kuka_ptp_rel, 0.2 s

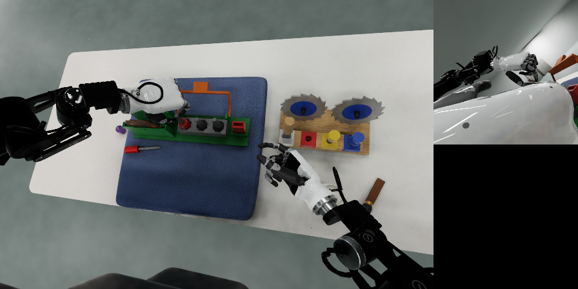R joints 9 -39 37 103 -11 -3 6, 350 -101 196, 41 81 41, 70 1 -71, 40, tips -36 116 223, -29 171 204, -40 120 159, -60 125 150, -80 130 142. L joints -87 36 16 -82 97 -11 -11, 433 122 150, -20 -17 -96, 65 -76 0, 11, tips 36 131 220, 33 159 207, 41 123 159, 61 128 151, 82 135 145. Camera 228 -136 745, 22 23 -95, 14 -97 -20

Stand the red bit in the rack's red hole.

R: PTP_REL {A1 0.25, A2 1.60, A3 -0.56, A4 -0.57, A5 -0.24, A6 -0.39, A7 0.10}
R: GRIP(45.5)
L: PTP_REL {A1 -1.39, A2 0.66, A3 -0.42, A4 -0.69, A5 -0.64, A6 -1.30, A7 -0.40}
L: GRIP(0.0)
